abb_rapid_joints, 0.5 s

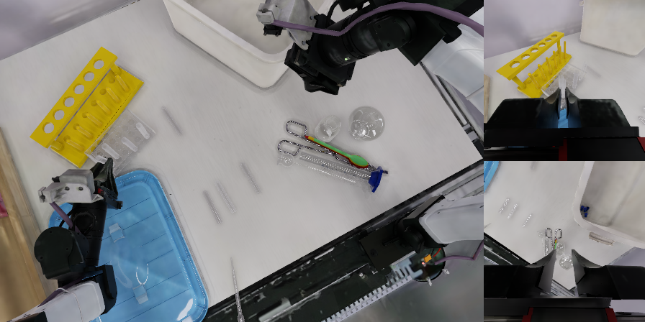R joints 9 91 89 -64 -15 -32, 335 -222 208, 35 33 -87, 70 -71 1, 34. L joints -10 108 25 76 19 3, 403 177 78, 86 -49 -11, -50 -87 -1, 10. Camera 156 9 757, 18 -10 -98, -47 -88 1
T_ROB_R: MoveAbsJ [9.3,91.1,89.5,-64.1,-15.3,-32.1], vmax, fine, tool0;
T_ROB_R: g_MoveTo 33.9;
T_ROB_L: MoveAbsJ [-10.1,107.7,24.6,76.5,19.4,3.0], vmax, fine, tool0;
T_ROB_L: g_MoveTo 10.4;

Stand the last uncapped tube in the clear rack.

T_ROB_R: MoveAbsJ [15.5,80.6,69.5,-63.1,-5.3,-26.4], vmax, fine, tool0;
T_ROB_R: g_MoveTo 34.1;
T_ROB_L: MoveAbsJ [-9.9,109.3,24.6,76.2,19.7,2.9], vmax, fine, tool0;
T_ROB_L: g_MoveTo 0.0;
